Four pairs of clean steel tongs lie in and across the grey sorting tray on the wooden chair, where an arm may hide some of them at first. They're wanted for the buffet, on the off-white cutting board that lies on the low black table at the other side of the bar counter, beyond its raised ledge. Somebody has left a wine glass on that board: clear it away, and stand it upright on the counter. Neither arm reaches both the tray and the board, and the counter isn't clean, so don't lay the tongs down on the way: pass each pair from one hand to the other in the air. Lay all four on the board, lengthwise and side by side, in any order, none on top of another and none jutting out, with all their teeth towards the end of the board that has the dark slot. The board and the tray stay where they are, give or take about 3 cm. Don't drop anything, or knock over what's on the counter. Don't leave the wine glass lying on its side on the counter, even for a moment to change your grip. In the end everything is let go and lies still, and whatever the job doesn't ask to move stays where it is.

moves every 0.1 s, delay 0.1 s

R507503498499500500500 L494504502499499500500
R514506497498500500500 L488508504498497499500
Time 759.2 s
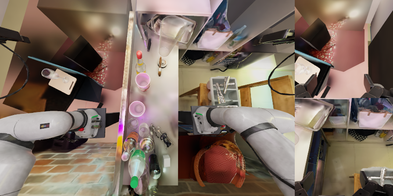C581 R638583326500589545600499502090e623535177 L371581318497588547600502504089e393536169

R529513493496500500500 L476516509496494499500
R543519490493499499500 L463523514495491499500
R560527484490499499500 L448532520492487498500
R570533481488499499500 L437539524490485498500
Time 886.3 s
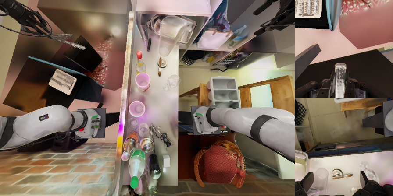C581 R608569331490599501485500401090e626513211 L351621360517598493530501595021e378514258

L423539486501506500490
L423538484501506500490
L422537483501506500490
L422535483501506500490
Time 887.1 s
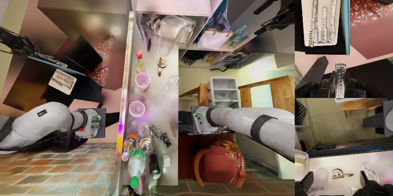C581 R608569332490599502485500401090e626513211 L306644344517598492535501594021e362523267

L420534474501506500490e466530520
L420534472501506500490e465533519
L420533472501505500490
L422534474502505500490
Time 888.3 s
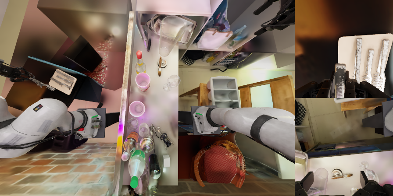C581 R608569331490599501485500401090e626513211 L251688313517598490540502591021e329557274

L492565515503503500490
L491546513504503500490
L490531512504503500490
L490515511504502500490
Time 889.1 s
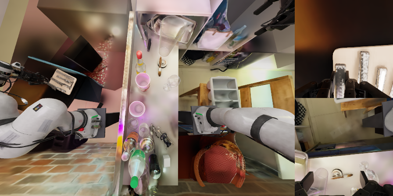C581 R608569331490599501485500401090e626513211 L249711315516598490541503591021e324575277

L497499508503503499490
L498500507502502499490
L499501504
hold
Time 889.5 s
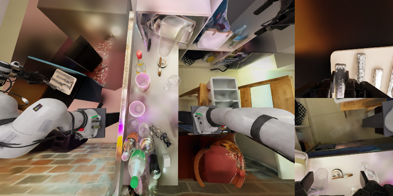C581 R608569331490599501485500401090e626513211 L248711317516598492542500591021e324575277

hold
hold
L500499498
L500498498
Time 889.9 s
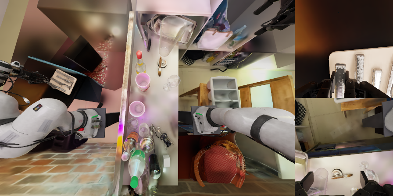C581 R608569331490599501485500401090e626513211 L248711318517598492543500590021e324576277

L500499498
L500499498
L500499498
hold
hold
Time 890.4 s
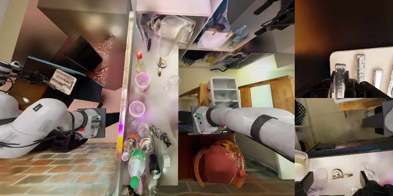C581 R608569331490599501485500401090e626513211 L248711317517598492543500590021e324577277

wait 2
L503507500
L504514499499500498490
L504521499
L502527500
L499525502
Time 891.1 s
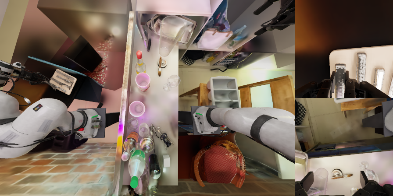C581 R608569331490599501485500401090e626513211 L250714316519598491543500590021e323578277

L497521502
L496516503
L495512503
L495507503
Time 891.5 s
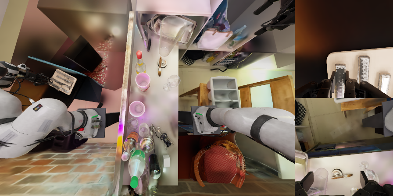C581 R608569331490599501485500401090e626513211 L250719316519598490543500590021e323583278

L495505502
L495503502
L496503502
L496503501
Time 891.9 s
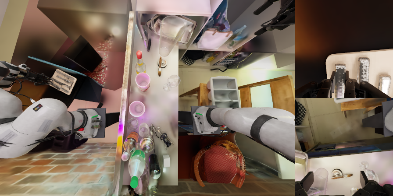C581 R608569331490599501485500401090e626513211 L250720316519598490543500590021e323584278

L497503501
L497503500
L497503500
L498502500
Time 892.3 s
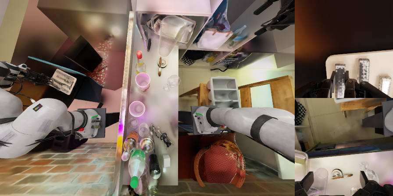C581 R608569331490599501485500401090e626513211 L250721317519598491543500590021e323585278

hold
hold
L501499502
L501499502
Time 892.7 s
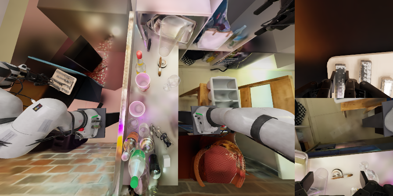C581 R608569331490599501485500401090e626513211 L249721316519598491543500590021e323586277

L501499502
L501500502
hold
hold
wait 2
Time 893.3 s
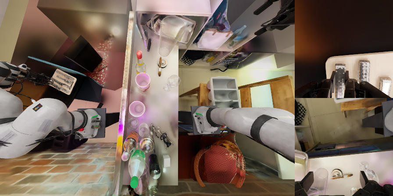C581 R608569331490599501485500401090e626513211 L249721317519598491543500590021e323586277

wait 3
L500499500500499501515
L500499500500500501515
L500499499500500500515
L501499499500500500510
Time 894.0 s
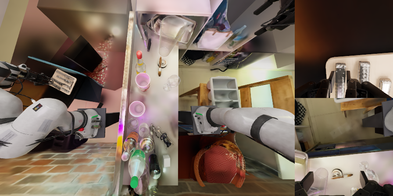C581 R608569331490599501485500401090e626513211 L249721317518598492542500591026e323586277

L502499499
L502499499
L502499499
L502499499
L502499499
L502499499
L502499499
L501499499
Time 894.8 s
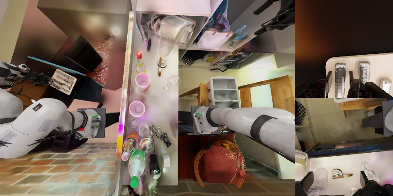C581 R608569331490599501485500401090e626513211 L249721317518598492542500591036e323585277

hold
L500493500
L500488500
L501479500
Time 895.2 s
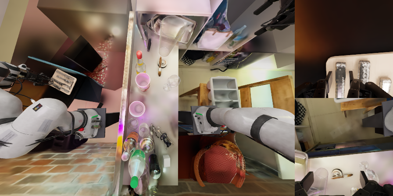C581 R608569331490599501485500401090e626513211 L249721317518598492542500591036e323584277

L501472499
L506461497
L511452495
L520441490
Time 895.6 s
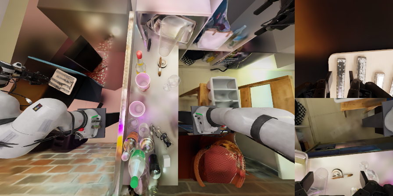C581 R608569331490599501485500401090e626513211 L248713317518598493541499591036e323577277

L529433486
L534429483498502499540
L536428480498502499540
L532435479497502500540
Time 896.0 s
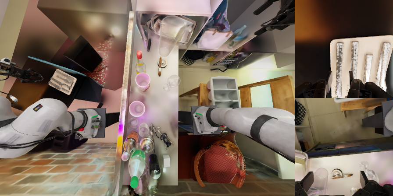C581 R608569331490599501485500401090e626513211 L254695316519598494540498591042e328560275

L528444478497502500540
L521457480497503500528
L515468483497502500515
L508481486496502500500
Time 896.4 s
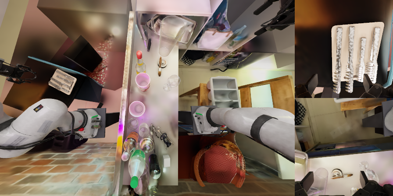C581 R608569331490599501485500401090e626513211 L263678313519598495540497591088e336544271

L502491489496502500500
L498497492496502501500
L496499494496502501500
L494499495496502501500
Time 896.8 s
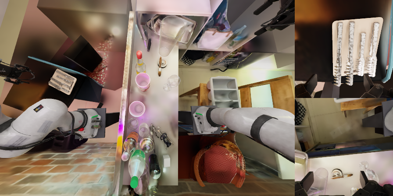C581 R608569331490599501485500401090e626513211 L265675311519598495540497591089e338540269

L493498495497502501500
L493498496497502501500
L494498498
L496498501
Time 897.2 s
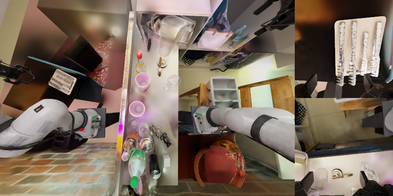C581 R608569331490599501485500401090e626513211 L265675310518598492542499591089e339539270

L496499502
L497501502
L498503501
L498504500
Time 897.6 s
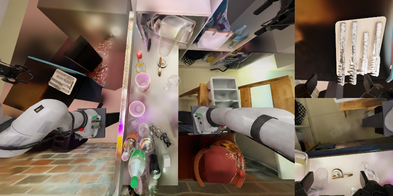C581 R608569331490599501485500401090e626513211 L264674310518598491543500590089e339539270

L499504500
L499504500
L499503501
L499501501
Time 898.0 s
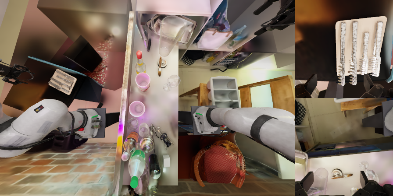C581 R608569331490599501485500401090e626513211 L264674310518598491543500590089e339540270

hold
hold
hold
hold
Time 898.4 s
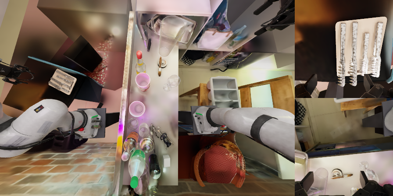C581 R608569331490599501485500401090e626513211 L264675310518598491543500590089e339540271

hold
hold
hold
hold
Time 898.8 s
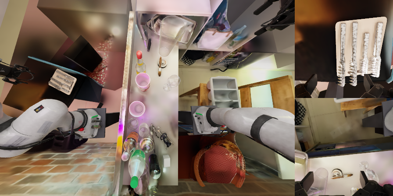C581 R608569331490599501485500401090e626513211 L264675310518598491543500590089e339540271

hold
hold
hold
hold
